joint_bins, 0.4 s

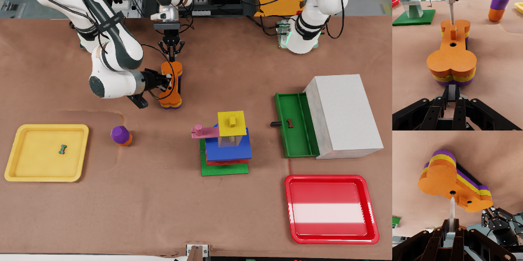R joints 16 11 17 -131 50 118 43, 299 -130 153, -53 49 -69, -68 -73 0, 19. L joints -97 47 2 -92 56 117 -132, 113 -130 39, 75 1 -67, 0 -100 -1, 17. Camera 874 25 1039, -35 -3 -93, -1 100 -2

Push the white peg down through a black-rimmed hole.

128 129 126 128 128 129 125 1 128 128 128 128 128 128 128 1
